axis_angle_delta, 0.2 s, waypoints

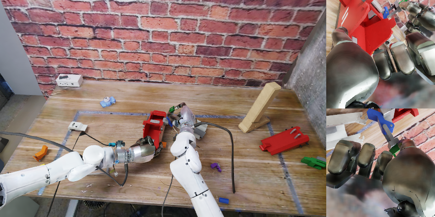R 686 -24 154, 64 61 -47, -68 73 2, 24, tips 1 -144 245, 1 -177 246, 12 -136 156, 36 -137 150, 50 -146 133. L 578 70 70, 96 -13 -25, -14 -99 0, 73, tips -50 131 231, -50 219 227, -16 150 130, 6 152 125, 21 163 111. Camera 35 -25 880, 68 4 -74, 7 -100 0

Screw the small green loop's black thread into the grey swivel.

right position: -0.1 0.2 -0.1; rotation: 0.00 0.08 -1.00 9.6; gripper: 0.0; ring: 0.0 0.0 0.0
left position: 0.0 0.1 -0.2; rotation: 0.34 0.91 0.25 0.5; gripper: 3.0; thumb: 0.0 0.0 0.0; index: 0.0 0.0 0.0; middle: 0.0 0.0 0.0; ring: 0.0 0.0 0.0
